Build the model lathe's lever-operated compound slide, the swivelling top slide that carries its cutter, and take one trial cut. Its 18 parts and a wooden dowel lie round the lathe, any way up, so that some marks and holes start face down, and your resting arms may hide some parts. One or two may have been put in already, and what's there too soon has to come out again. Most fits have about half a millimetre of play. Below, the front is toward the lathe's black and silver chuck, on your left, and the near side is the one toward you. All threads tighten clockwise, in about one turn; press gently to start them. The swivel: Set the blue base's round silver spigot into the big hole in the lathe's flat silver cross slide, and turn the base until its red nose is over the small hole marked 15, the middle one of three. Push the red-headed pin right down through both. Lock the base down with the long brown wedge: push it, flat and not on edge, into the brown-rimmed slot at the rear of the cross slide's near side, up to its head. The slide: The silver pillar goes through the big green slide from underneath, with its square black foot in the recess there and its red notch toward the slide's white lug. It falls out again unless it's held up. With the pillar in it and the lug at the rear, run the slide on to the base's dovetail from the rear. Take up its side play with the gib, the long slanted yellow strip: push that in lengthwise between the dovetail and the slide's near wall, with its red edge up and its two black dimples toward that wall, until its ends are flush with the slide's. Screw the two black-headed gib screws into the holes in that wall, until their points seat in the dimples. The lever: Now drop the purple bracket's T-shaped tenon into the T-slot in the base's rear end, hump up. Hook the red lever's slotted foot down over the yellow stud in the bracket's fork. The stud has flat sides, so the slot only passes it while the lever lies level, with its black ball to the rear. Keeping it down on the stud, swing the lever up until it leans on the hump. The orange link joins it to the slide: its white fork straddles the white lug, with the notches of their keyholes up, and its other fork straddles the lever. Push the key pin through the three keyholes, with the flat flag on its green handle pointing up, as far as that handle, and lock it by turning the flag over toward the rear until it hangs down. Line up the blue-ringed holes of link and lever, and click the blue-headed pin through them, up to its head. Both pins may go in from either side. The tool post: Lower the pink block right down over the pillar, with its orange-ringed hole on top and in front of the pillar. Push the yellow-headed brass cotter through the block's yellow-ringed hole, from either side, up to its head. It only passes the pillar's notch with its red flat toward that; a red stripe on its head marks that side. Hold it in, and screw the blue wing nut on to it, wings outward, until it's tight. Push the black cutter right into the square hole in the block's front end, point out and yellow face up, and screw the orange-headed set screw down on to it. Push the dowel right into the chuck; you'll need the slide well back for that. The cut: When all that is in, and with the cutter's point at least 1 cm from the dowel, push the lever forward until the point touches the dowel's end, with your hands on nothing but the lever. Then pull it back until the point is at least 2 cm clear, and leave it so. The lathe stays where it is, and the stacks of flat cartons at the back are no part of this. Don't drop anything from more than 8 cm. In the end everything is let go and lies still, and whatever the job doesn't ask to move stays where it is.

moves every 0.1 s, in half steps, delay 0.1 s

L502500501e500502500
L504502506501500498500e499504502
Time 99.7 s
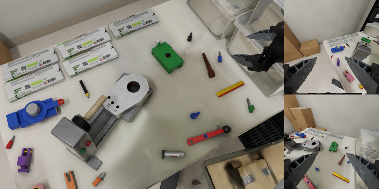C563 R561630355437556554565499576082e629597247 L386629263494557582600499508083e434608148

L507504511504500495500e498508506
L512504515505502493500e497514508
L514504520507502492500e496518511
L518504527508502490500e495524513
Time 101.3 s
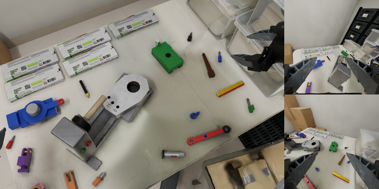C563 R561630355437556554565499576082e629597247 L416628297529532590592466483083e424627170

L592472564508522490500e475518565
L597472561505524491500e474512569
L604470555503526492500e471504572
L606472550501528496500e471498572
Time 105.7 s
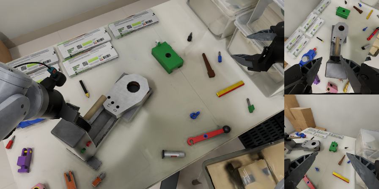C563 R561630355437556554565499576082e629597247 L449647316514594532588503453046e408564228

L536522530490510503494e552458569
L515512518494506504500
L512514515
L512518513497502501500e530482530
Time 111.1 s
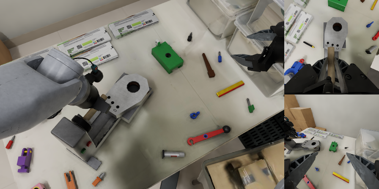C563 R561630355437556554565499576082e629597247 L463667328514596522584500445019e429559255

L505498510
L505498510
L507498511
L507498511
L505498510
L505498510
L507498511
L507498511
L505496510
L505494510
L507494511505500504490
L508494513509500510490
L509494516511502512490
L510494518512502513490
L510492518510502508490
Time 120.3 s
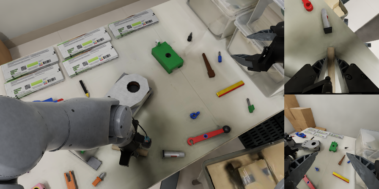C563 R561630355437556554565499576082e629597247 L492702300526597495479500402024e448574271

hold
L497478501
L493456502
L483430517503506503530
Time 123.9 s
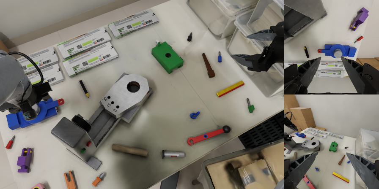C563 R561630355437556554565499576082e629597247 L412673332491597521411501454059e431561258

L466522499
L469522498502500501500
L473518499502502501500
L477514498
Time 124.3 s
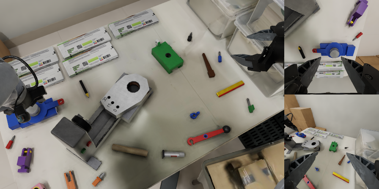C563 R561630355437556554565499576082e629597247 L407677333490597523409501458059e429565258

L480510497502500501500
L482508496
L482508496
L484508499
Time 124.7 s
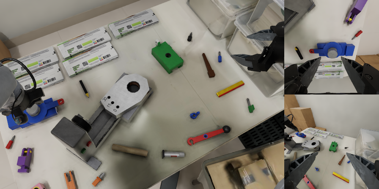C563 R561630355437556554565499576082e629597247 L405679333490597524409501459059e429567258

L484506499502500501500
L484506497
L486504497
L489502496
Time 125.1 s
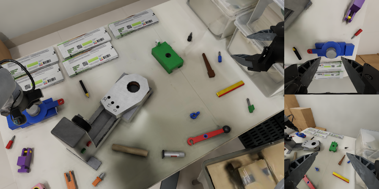C563 R561630355437556554565499576082e629597247 L404680333490596524408500460059e428568259

L491500497
L491500497
L491500497
L491500495
L493500495
L492500497
L492500497
L492498497
L492500497
L492500497
L492500497
L492498497
L497516501
L504530506498496499500
L507526505
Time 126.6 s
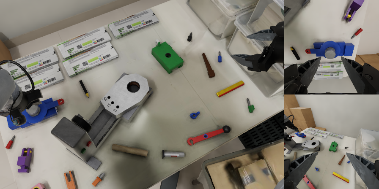C563 R561630355437556554565499576082e629597247 L402682333489596524409500459059e428570259

L508522507
L500522506
L502526505
L502520505
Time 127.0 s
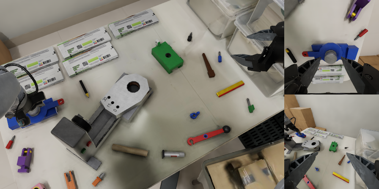C563 R561630355437556554565499576082e629597247 L403687334489597523409500458059e429575261

L502514505
L501510504
L501506504
L502506505
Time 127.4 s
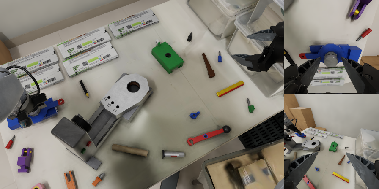C563 R561630355437556554565499576082e629597247 L403690334490597523409500458059e429577262

L502508505
L503510503
L501510504
L501504504500500500460
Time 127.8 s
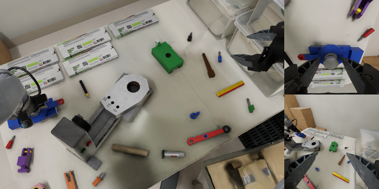C563 R561630355437556554565499576082e629597247 L403692334489597523409500458059e429579262

L501502503500500500460
L504500501500500500460
L502500501500500500461
L502500501500500500461
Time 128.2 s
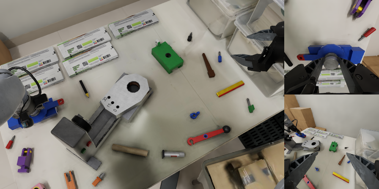C563 R561630355437556554565499576082e629597248 L403692335489597523409500459040e430579262

L502500501500500500461
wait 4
R472498490492498504500 L502482501
R443498480487498508500 L502464501
R439496481489496507500 L498460506
R440498479487496506500 L494460506502492494490
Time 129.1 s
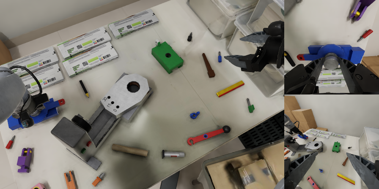C563 R555630353435557551565506576082e629597250 L404689334490597522409500459040e430577262

R434496477485496507500 L496462499500486487490
R428496475485494507500 L492460499503486486490
R428496475487496508500 L487460502503484484490
R426496474485496507500 L492464499500480481490
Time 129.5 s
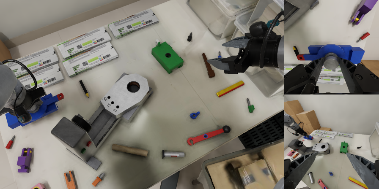C563 R542630349431558543563518575082e629597256 L406683334497598521412507453040e428574261

R428496475485494507500 L492466499500480481490
R428496475487494506500e495480545 L492466499500482481490
R429498473485496507500e494476547 L492466499501482479490
R430500471485494507500 L492468499500482481490
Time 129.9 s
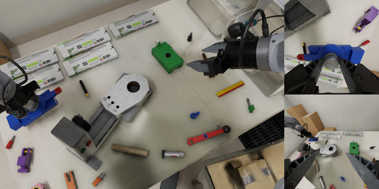C563 R528629344427558535560531574082e628596264 L408678333509598519420518443040e426573259

R431500474485494505500 L492470497500480481490
R429500473485494505500 L495472496501480479490
R429498473485494507500 L493472495498482480490
R429498473485496507500 L493472495498484480490
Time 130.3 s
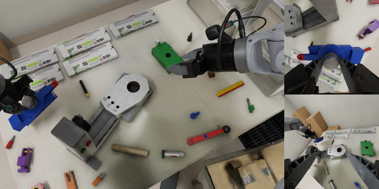C563 R514628339423558527556542571082e626592274 L409673333521596519431528433040e424574257

R429498473485496507500 L494470498499484478490
R430500471485494507500 L493472495499482478490
R429502473485494505500 L494470498499482478490
R431502474483496505500 L501470498500482475490
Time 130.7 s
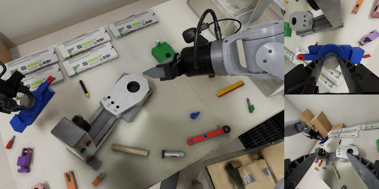C563 R500627334419555519552554567082e621589284 L410668331531593517442533426040e420578254

R433502474483496507500 L503468503503482473490
R433502474485496507500 L500470500500482475490
R431504474485496507500 L499470497500482475490
R431504474485496505500 L497472497500484477490
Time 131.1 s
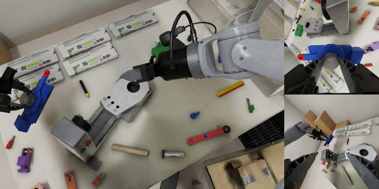C563 R486626329415552511547564561082e614586295 L413663331545587520456541420040e416585250

R431504474483494505500 L494472494499484478490
R431502474483494507500 L497472497500484477490
R431500474485496507500 L493472495497484478490
R431502474485496507500 L493474495497484478490
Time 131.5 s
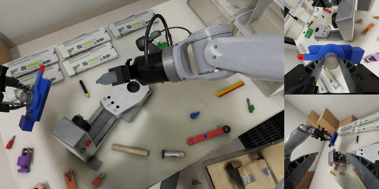C563 R472626325412548503542573553082e604584305 L414658329557579522471544415040e415588249

R429500473485496507500 L501472498500486477490
R431502474485496507500 L503474497499486478490
R430506476487496506500 L501472496497486478490
R429512479488496504500 L496470492498486476490
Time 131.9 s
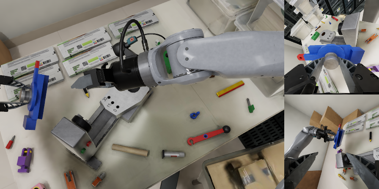C563 R458626320410543497537581546082e593584313 L416653329567570525485545412040e415591249

R429512479490496505500 L495474496500484477490
R458508486495498502500 L499472491497484471490
R486504491 L500466487497484467490
L499464485497484465490
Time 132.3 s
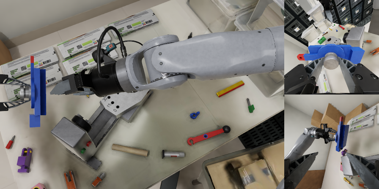C563 R448628317409541493534584542082e583585318 L419647328577556532503545411040e413592246

L499464485495484465490
L501466484495486465490
L505468485498486463490
L508468484501486462490
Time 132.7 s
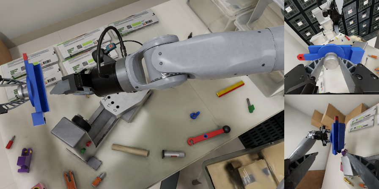C563 R448628317409541493534584542082e583585318 L422640326585537538523539411040e409592240

L510470482502484463490
L513474481502484463490
L517478476502484463490
L519486475502484463490
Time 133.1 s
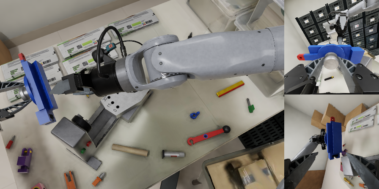C563 R448628317409541493534584542082e583585318 L427635323588513546541532414040e405595231

L520490473502486463490
L517496476504486465490e492534449
L513498481504486472490e494534456
L506498483504488476490
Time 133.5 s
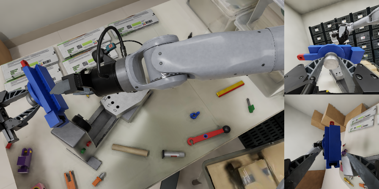C563 R448628317409541493534584542082e583585318 L434634319584491554554521419040e403600222

L498496489505494487490
L496498492503494491490
L498494493504492489490
L499496491502492488490
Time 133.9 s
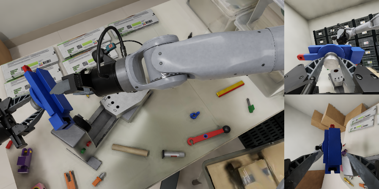C563 R448628317409541493534584542082e583585318 L436635317580481556559516421040e403604219

L496498492501492490490
L494496494503494492490e502520477
L494496494503494492490e502524477
L491496495503492491490
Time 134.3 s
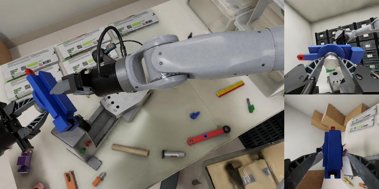C563 R448628317409541493534584542082e583585318 L438635315578475558562513423040e403606216

L493498495502494494490
L491496497
L487494500
L485494499
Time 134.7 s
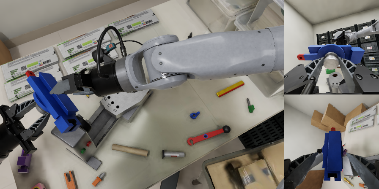C563 R448628317409541493534584542082e583585318 L439635315576472559563511424040e404608215

L485494499
L487494500
L487494500
L487494500
L485494499
L485494499
L489496500
L491496501
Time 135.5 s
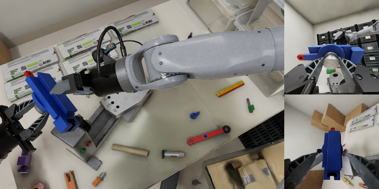C563 R448628317409541493534584542082e583585318 L438635315575472559564511424040e404608214

L492496499
L494496500
L494496500
L492496499
L492496499
L492496499
L492496499
L492496499
L496496501
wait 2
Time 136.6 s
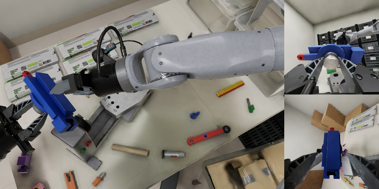C563 R448628317409541493534584542082e583585318 L437635315575472560565512425040e404608214

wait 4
R484506499
R471510498499500502500
R468512493
R474510495
R479506495501500503500
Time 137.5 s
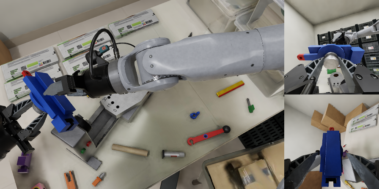C563 R443630317409540494534584541082e578586319 L437634315575472560565512425040e404608214

R482504496
R487504495
R490502499
R492502499
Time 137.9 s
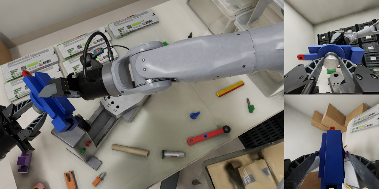C563 R440631317408539494534585541082e575586320 L437634315575472560565512425040e404608214

R490504499
R491504497
R491502497
R494500498502498501460
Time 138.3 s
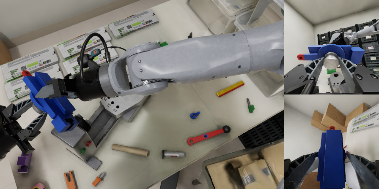C563 R438631317408539494534585541082e574587321 L437634315575472560565512425040e404608214

R498500499502498501460
R500500500500500500460
R500500500500500500460
R501500498500500500460
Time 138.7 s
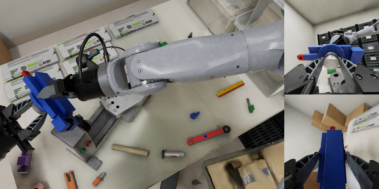C563 R438631317408539494533584542066e573587321 L437634315575472560565512425040e404608214

R501500498500500500460
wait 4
L500500500500500500514
L497500501500500500512
L497500501500500500510
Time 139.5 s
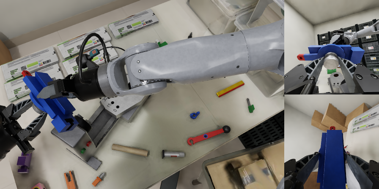C563 R438632317408540494534584542066e573587321 L437634315575471560565512425045e404608214

L501504498
L488512487
L473518474
L462524470
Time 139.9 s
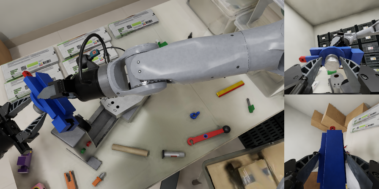C563 R438632317408540494534584542066e573587321 L435634313575470559565513425050e404608213

L462524470e505522480
R515510512511488500490 L457538477485490505482e499508466
R529520521520476498490 L449556482473482510482
R523518531514488496490 L467540484480488508489
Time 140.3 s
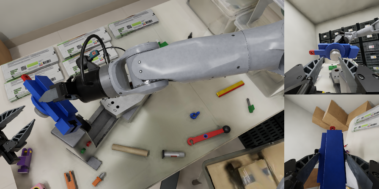C563 R440633316409540488530582549066e574587321 L427639309573476565568510427039e404610209

R523516531514488496490 L469538485480488508500
R531520528520476496490 L461550484473484510500
R524516529513486498490 L469540485480490508500
R523514531513488498490 L471538486482490509500
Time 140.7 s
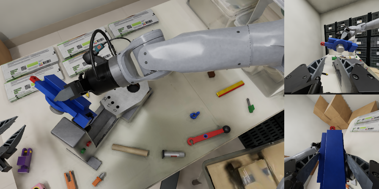C563 R445637320412544481524575561066e575586320 L419647307566491574575504434033e402606202

R531520528520478496490 L460552486475484512500
R522516529514488496490 L468540482480488508500
R522514529513486498490 L470538483481488506500
R531520528520476496490 L459552484473484510500
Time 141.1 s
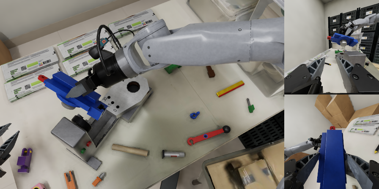C563 R450641324416548474516568572066e576585320 L412654305559505580581500441033e402603198

R522516527514488496490 L469538485480488508500
R519514524513486498490 L469536485482488509500
R529520525520476498490 L462554482475484512500
R520516528514488496490 L470538483480488508500
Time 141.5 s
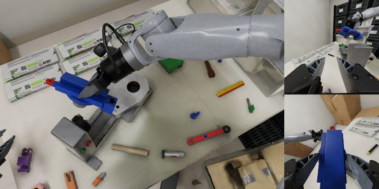C563 R456645328421553468505558581066e575585320 L405662303549521584587498450033e402600195

R519514526514486496490 L471536486481488506500
R529520525520476496490 L459552484475484510500
R521516526513486498490 L472540484482490509500
R519514526513486498490 L471538486480488508500
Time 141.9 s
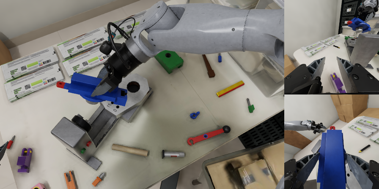C563 R461649332427558463495549587066e572584321 L397669301539536585591497460033e402598192

R527520526522476497490 L459554484473482512500
R519514524516486497490 L471538486482488509500
R517512523513486498490 L472538488483490507500
R529520527520476498490 L460556486473484510500
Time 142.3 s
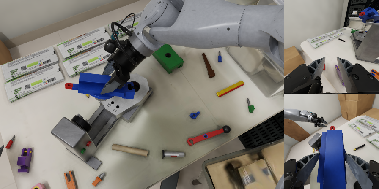C563 R466652335434564461484539591066e570583321 L390677299528550582595498470033e402597192

R521516524516486497490 L475542491480490508500
R517514523513488498490 L494542513488496504500
R525518526520478498490 L491562526485492505500
R521518524516484497490 L498556523488496504500
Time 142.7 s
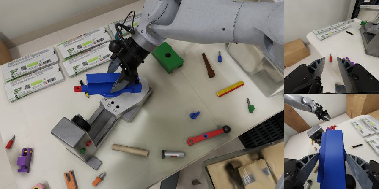C563 R472656339440569459471529591066e567583322 L383685299517561578598500479033e402598194

R521516524516484497490 L509530510494502500500
R531522528522476497490 L508514501
R535528533525474496490 L511512500
R533528533523472495490 L511510500
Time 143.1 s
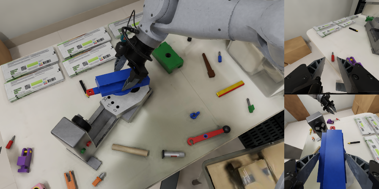C563 R478661344449576460456517588066e564582322 L382689301515563576598501481033e401600198

R531526532522474497490 L511510500
R526526528520478498490 L511510500
R521520520514484496490 L511512500
R514520513510490497490 L511512500
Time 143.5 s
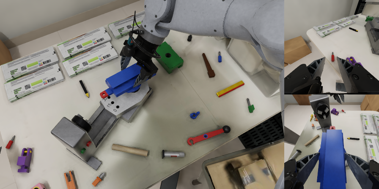C563 R484666349458583463441506580066e561583322 L382689301515563576598501480033e401600198

R509518510506494500490 L509508499
R507518511506496500490 L509508499
R507516511506496500490 L506508500
R504512508504496499490 L506508500
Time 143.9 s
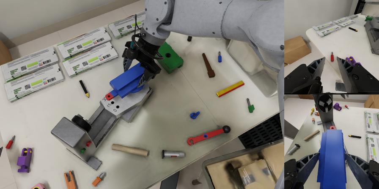C563 R487670351461585465436503577066e560583322 L382689301515563576598500480033e401600198

R504512508 L506508500
R504510508504498499490 L507506498
R506510506 L507506498
R504510508504498501490 L506508500
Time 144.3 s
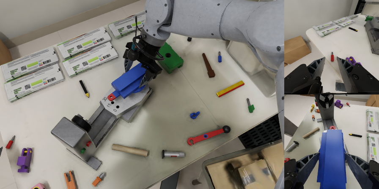C563 R488672352462586466435501576066e560584322 L382689301515564576598500480033e401600198

R502506505 L506508500
R501504504 L506508500
R499502504 L507506498
R499502504 L507506498
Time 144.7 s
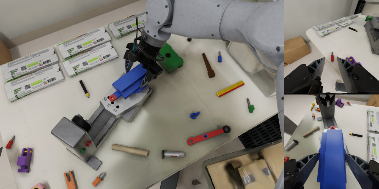C563 R488672352462586466434500575066e560584322 L382689301515564576598500480033e401600198

R499502504 L506508500
L504508499
R499500504 L504506499
R499500504 L506506500
L506508500
L507508498
L506506500
L506506500
L506506500
L506506500
R497502501499498502490 L506506500
R494504500501498504490 L506506500
